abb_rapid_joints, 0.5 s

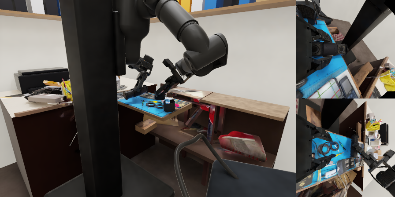R joints 20 -51 23 -134 5 24 54, 204 -59 94, -6 71 -71, 100 8 0, 67. L joints -54 36 -87 -72 -21 -85 -59, 169 135 72, -67 -22 -71, 25 84 -49, 65. Camera -578 -729 388, 68 67 -30, 70 -71 0
T_ROB_R: MoveAbsJ [19.7,-51.1,23.3,-133.7,4.6,24.3,53.9], vmax, fine, tool0;
T_ROB_R: g_MoveTo 66.7;
T_ROB_L: MoveAbsJ [-54.2,36.3,-86.8,-72.0,-21.0,-84.6,-58.9], vmax, fine, tool0;
T_ROB_L: g_MoveTo 64.7;

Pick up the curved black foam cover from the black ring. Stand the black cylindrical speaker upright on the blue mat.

T_ROB_R: MoveAbsJ [16.7,-52.8,21.7,-142.4,2.8,31.9,58.6], vmax, fine, tool0;
T_ROB_R: g_MoveTo 60.3;
T_ROB_L: MoveAbsJ [-43.1,47.5,-61.9,-94.7,-68.7,-88.9,-11.1], vmax, fine, tool0;
T_ROB_L: g_MoveTo 23.3;
